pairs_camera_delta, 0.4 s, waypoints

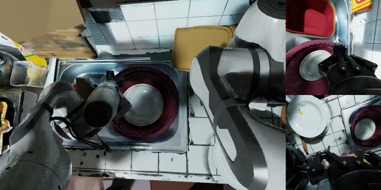R 250 -18 627, 10 36 93, -92 -31 22, 89. L -124 -51 817, -3 -29 96, 1 -96 -29, 6. Camera 916, -14 -24 -96

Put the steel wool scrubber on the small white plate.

R: position x=+0 y=+0 z=+0 | L: position x=+87 y=+37 z=-7 rotation rx=-24.0 ry=-3.5 rz=-0.3 grip=-6
